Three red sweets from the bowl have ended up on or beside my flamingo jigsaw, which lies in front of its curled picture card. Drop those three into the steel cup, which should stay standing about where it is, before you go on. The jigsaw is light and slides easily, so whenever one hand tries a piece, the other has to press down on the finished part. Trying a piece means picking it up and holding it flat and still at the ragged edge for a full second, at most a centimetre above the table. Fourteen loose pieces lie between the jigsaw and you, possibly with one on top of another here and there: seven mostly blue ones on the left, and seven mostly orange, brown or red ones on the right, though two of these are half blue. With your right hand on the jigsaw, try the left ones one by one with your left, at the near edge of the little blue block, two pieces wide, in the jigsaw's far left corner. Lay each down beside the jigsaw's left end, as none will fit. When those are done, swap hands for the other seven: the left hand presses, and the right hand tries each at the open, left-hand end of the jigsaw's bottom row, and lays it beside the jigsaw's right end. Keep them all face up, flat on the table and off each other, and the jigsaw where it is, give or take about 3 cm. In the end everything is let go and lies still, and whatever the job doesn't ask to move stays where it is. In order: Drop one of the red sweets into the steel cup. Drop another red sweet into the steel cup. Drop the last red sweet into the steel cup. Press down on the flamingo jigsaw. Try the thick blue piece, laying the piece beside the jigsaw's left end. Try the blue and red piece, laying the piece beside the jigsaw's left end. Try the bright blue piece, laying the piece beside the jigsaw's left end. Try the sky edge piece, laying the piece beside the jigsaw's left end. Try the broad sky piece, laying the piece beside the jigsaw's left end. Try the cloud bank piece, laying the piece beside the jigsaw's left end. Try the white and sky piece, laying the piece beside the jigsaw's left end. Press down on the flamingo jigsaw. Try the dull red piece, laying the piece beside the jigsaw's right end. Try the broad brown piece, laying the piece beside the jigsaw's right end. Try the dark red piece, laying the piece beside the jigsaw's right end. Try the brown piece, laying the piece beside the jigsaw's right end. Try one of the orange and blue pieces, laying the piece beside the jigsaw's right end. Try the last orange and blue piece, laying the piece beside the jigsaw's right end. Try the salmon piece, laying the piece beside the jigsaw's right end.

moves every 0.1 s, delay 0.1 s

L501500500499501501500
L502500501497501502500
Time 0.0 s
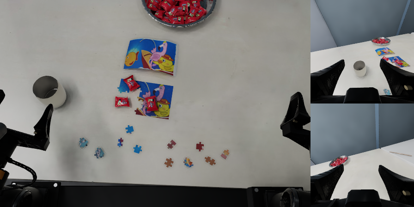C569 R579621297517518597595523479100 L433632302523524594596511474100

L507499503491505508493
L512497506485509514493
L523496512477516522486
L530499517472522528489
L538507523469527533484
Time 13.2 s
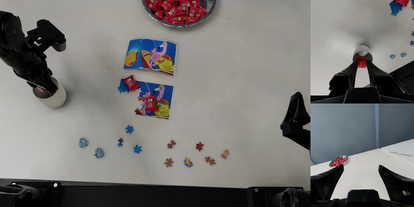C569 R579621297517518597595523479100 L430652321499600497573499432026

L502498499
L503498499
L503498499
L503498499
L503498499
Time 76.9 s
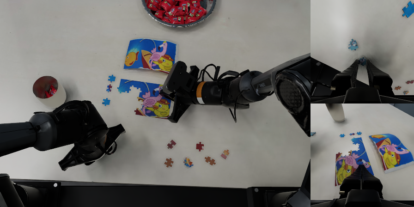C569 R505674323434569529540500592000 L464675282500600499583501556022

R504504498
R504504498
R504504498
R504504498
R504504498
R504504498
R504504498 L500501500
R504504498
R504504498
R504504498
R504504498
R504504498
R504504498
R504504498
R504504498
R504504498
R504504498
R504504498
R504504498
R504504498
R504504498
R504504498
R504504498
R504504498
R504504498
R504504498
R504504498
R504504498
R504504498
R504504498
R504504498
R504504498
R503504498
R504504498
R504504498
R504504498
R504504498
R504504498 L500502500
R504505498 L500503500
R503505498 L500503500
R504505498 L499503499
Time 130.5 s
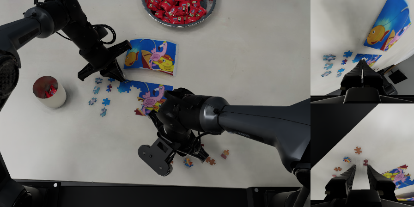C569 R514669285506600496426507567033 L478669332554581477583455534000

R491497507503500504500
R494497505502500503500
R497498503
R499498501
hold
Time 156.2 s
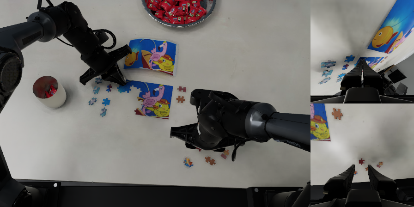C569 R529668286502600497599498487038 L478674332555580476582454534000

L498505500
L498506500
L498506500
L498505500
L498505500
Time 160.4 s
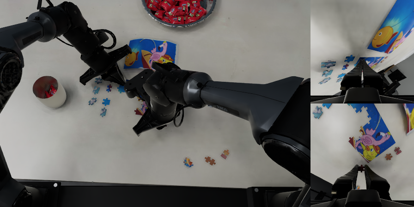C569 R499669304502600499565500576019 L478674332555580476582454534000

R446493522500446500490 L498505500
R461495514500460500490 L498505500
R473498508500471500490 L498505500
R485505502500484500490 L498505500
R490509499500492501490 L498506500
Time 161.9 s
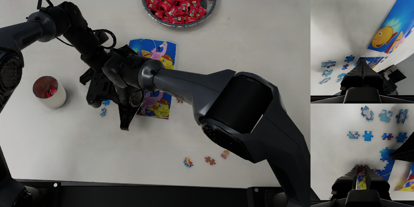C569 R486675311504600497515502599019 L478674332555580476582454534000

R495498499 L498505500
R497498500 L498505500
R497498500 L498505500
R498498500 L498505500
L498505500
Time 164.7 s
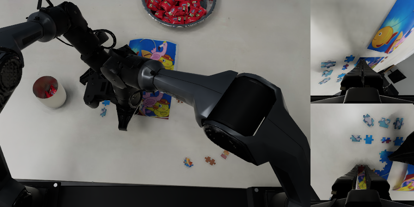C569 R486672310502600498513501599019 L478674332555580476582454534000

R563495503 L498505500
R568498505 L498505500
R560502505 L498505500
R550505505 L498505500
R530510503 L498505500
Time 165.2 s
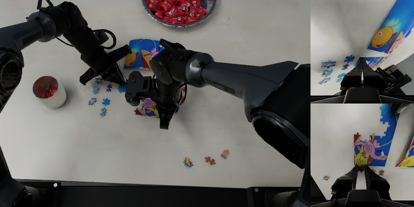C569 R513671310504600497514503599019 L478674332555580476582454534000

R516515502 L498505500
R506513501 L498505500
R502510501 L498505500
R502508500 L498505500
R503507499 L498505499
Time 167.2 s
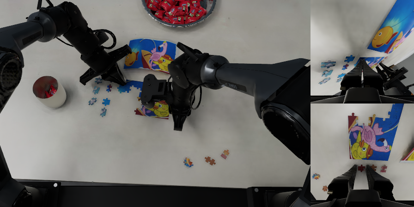C569 R517675311502600498514502599026 L478674332555580476582454535000

L498505499
L498505500
L498505500
R500497500 L498505500
R500494500 L498505500
R500484499 L498505500
R501474498501501500500 L498505500
R507472486501505500500 L498505499
R513475476501509500500 L498505499
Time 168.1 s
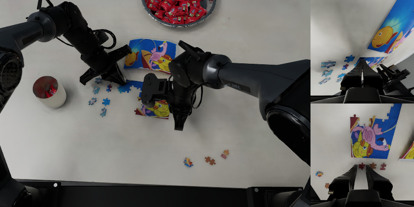C569 R517670310501600498515501599026 L478674332555580476582454535000

R524484455500515500507 L498505499
R531491440500519500507 L498505500
R533495434501521500506 L498505500
R532496437502522501500 L498505499
R525497451502519501500 L498505500
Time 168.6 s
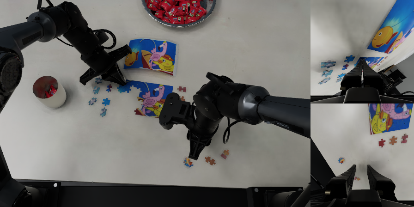C569 R529667289503600497537502593033 L478674332555580476582454535000

R518498463502515501500 L498505500
R508501481502509502500 L498505500
R502503491502504502500 L498505500
R498503498502501502500 L498505499
R497501500 L498505500
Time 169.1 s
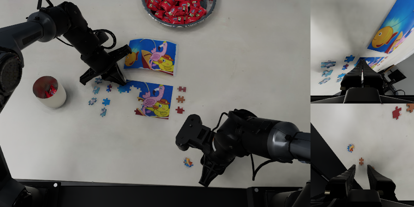C569 R536668276503600497552501586034 L478674332555580476582454535000

R497500501 L498505500
R498500500 L498505499
L498505500
L498505500
L498505499
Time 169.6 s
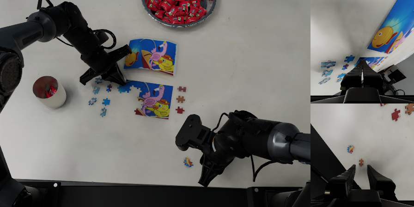C569 R535668277502600498552501586034 L478674332555580476582454535000

L498505499
L498505500
L498505500
L498505499
L498505500
L498505500
L498505500
L498505500
R499501500 L498505499
R499502500500501500500 L498505500
R499509500 L498505500
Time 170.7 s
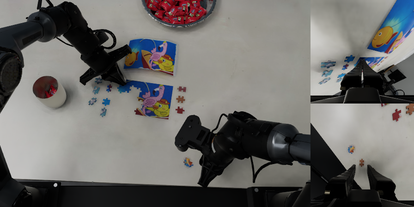C569 R535668276501600499552500586034 L478674332555580476582454535000

R498515500500503499500 L498505500
R499520500 L498505500
R500521500 L498505499
R501516500 L498505499
R501511500 L498505500
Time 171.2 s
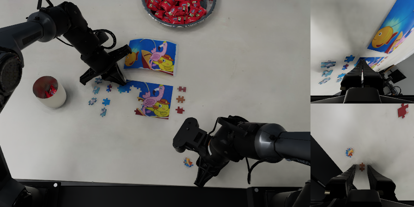C569 R534675276502600499554500584034 L478674332555580476582454535000

R500506500 L498505500
R501504499 L498505499
R501503499 L498505499
R501503499 L498505500
R501503499 L498505500
R501503499 L498505500
R501503499 L498505499
R502503499 L498505500
R502503499 L498505499
R501503499 L498505499
R501503499 L498505500
R501503499 L498505500
R502503499 L498505500
R502502499499500500467 L498505500
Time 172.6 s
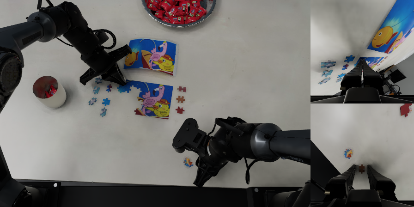C569 R534675277501600500554500584034 L478674332555580476582454535000

R501501499499500499467 L498505499
R502497499499500499482 L498505500
R502493499499500499488 L498505500
R500482501499499499488 L498505499
R498472502500499499488 L498505500
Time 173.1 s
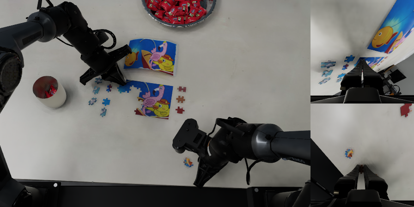C569 R534674276501600499554500584013 L478674332555580476582454535000

R484474512500496500490 L498505500
R473481520500493499490 L498505500
R452489533500488499490 L498505499
R438496542499483498490 L498505500
R428500548499480498490 L498505500
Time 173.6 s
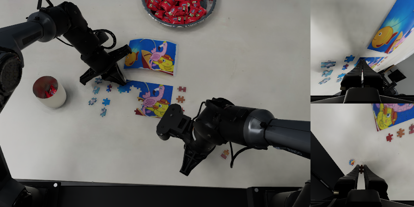C569 R522667285500600500548500588013 L478674332555580476582454535000

R425501550499479498490 L498505499
R428502548499479498490 L498505500
R432502545499480497490 L498505500
R449503534499484497490 L498505500
R465505525499488497490 L498505500
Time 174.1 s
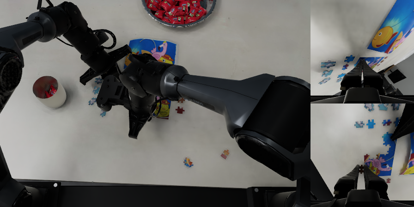C569 R488668307499600499521501598013 L478674332555580476582454535000

R484513513499492497490 L498505500
R495520506499495497490 L498505499
R501518502500497498490 L498505499
R501514502 L498505500
R500507502 L498505500
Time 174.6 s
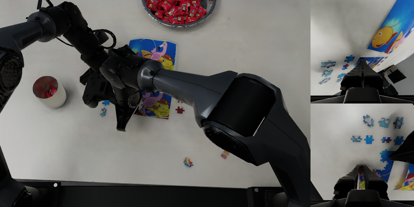C569 R484673310502600498516502599013 L478674332555580476582454535000

R500505501 L498505500
R501503501 L498505499
R501503501 L498505499
R502503501 L498505500
R502503501 L498505500
R501502501 L498505500
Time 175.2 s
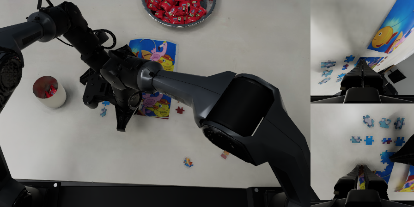C569 R484674310501600499516501599013 L478674332555580476582454535000

L498505500
L498505500
L498505499
L498505500
L498505500
L498505500
L498505499
L498505499
L498505500
L498505500
L498505499
L498505500
L498505500
L498505499
L498505500
L498505499
R500498500 L498505499
R500497500 L498505500
R505493499 L498505500
R510489498 L498505500
R529488494 L498505499
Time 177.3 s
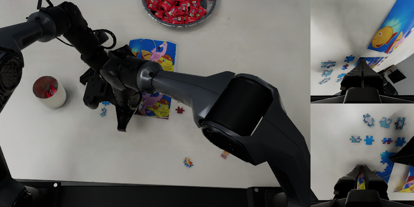C569 R484674310502600499514501599013 L478674332555580476582454535000

R545487492 L498505500
R559491491 L498505500
R565494491 L498505500
R558499492 L498505499
R548502493 L498505500
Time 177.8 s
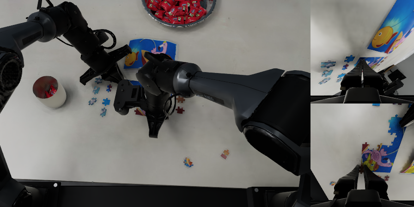C569 R505671305504600498514502599013 L478674332555580476582454535000

R529507496 L498505500
R515511498 L498505500
R505510500 L498505499
R502507501 L498505499
R502505500 L498505500
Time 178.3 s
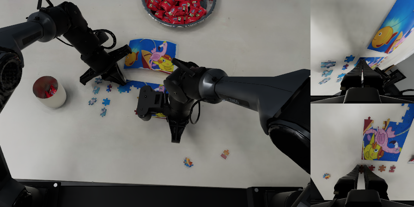C569 R515674304502600499512500599013 L478674332555580476582454535000

R503504498 L498505500
R503504498 L498505499
R503503498 L498505499
R502503498 L498505500
R502502499 L498505500
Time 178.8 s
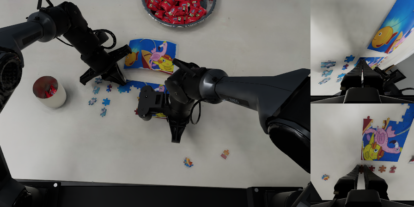C569 R515675304502600499514501599013 L478674332555580476582454535000

L498505499
L498505500
L498505500
L498505500
L498505499
L498505500
L498505500
R500500500500500499514 L498505499
R500500500500500499509 L498505499
R500499500500500500505 L498505500
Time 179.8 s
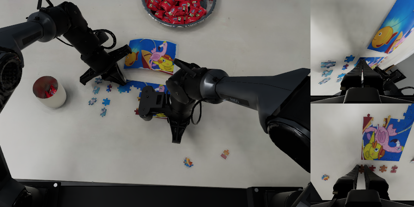C569 R516675303502600499514501599023 L478674332555580476582454535000

L498505500
L498505499
L498505499
R500496500 L498505500
R500493500 L498505500
R499482499500502500500 L498505499
R499472498500503500500 L498505499
R501472489500514500500 L498505500
R502477480501524501500 L498505499
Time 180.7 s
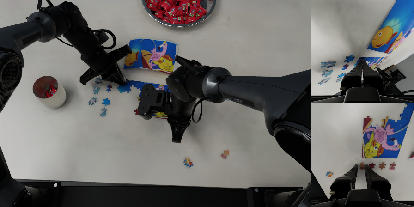C569 R516671303502600498517502598022 L478674332555580476582454535000

R506486464501541500514 L498505500
R509493451500552500514 L498505500
R510496447501559500512 L498505499
R509497449502561501505 L498505499
R506498460502550501500 L498505500
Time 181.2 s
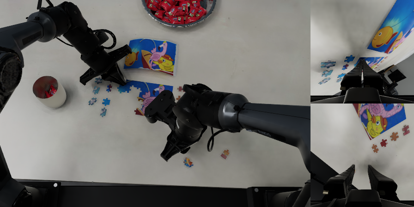C569 R519667286504600497573500569039 L478674332555580476582454535000

R504499470502540501500 L498505500
R501501484502523502500 L498505500
R500504492502512502500 L498505499
R499504498502504502500 L498505499
R498502500 L498505499
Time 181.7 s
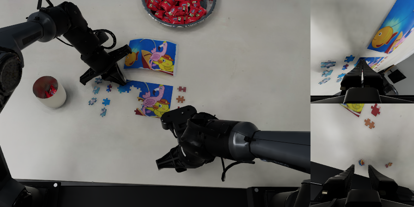C569 R521668276503600497595498530039 L478674332555580476582454535000

R498501500 L498505500
L498505500
L498505500
L498505500
L498505499
L498505499
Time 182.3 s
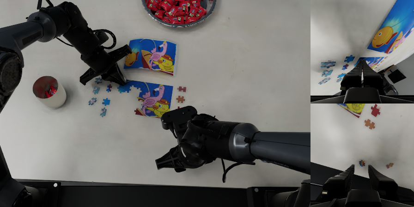C569 R520668276502600498595499530039 L478674332555580476582454535000

L498505500
L498505500
L498505499
L498505499
L498505499
L498505500
L498505500
R500499500500500500494 L498505500
R500500500500499500494 L498505499
R500501499500499500483 L498505500
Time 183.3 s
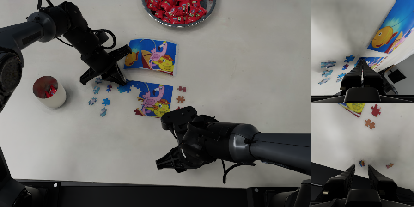C569 R520669276502600499595498530036 L478674332555580476582454535000

R499502499500498500485 L498505499
R499508499500499500491 L498505499
R500513500 L497505499
R501517500 L498505500
R501519499 L498505499
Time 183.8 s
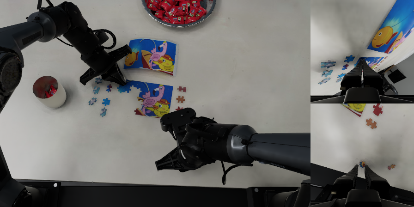C569 R520671276501600499595499531019 L478674332555580476582454535000

R500514499 L498505500
R500510499 L498505499
R501506500 L498505500
R501504499 L498505500
R501503499 L498505499
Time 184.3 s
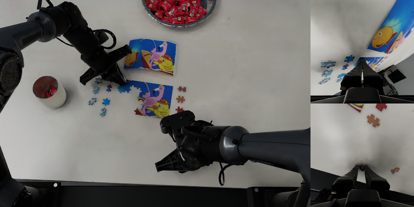C569 R520674276501600499595499531019 L478674332555580476582454535000

R501503499 L498505499
R502503499 L498505500
R501503499 L498505500
R501502499 L498505499
L498505500
L498505500
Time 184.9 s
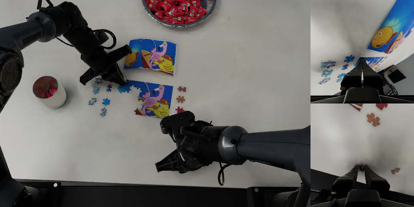C569 R520675276502600499595499531019 L478674332555580476582454535000

L498505499
L498505499
L498505499
L498505500
R500500500500500500482 L498505500
R500500500500500500482 L498505499
R502497500500500499489 L498505499
R502494500500500499489 L498505500
R501485501500499499489 L498505500
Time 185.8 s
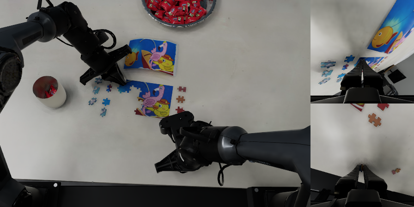C569 R520675275501600499595499532012 L478674332555580476582454535000

R499476502 L498505499
R489474511500491501490 L498505499
R479477520501484502490 L498505499
R463484536501470502490 L498505499
R452491547501461501490 L498505500
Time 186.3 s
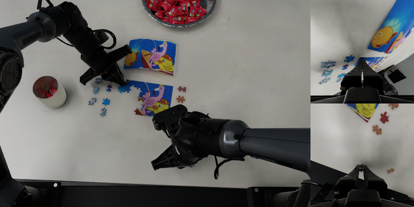C569 R516669279502600499590499543012 L478674332555580476582454535000

R443495557500451500490 L498505500
R439496561500446500490 L498505499
R443496558500448500490 L498505500
R449496553500452500490 L498505500
R464498539500465499490 L498505499
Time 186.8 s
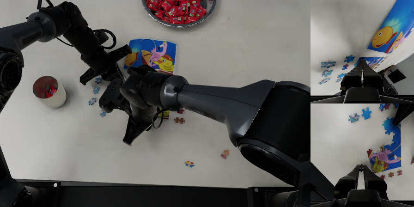C569 R492669302502600499542500591012 L478674332555580476582454535000

R476501527499475499490 L498505499
R489507514499487500490 L497505500
R496512508500494500490 L498505499
R499510505 L498505499
R498506505 L498505500
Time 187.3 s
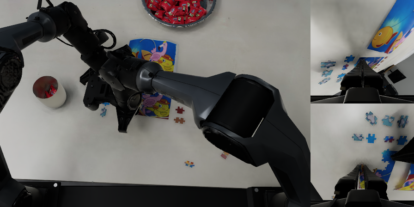C569 R485675309504600498513502599012 L478674332555580476582454535000

R497500505 L498505499
R498498505 L497505499
R498498505 L498505499
R498498505 L498505500
R498498505 L498505499
R498498504 L498505499
R498498504 L498505500
R498498504 L498505500
R498499504 L498505499
R499499503 L498505499
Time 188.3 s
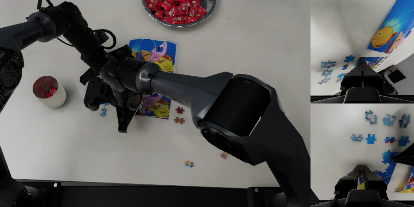C569 R484675310503600498514501599012 L478674332555580476582454535000

L498505500
R501499498 L497505500
R501499498 L498505499
R501499498 L498505499
R501499498 L497505500
R500499498 L498505499
L498505499
L498505500
L498505499
L498505499
L497505500
L497505500
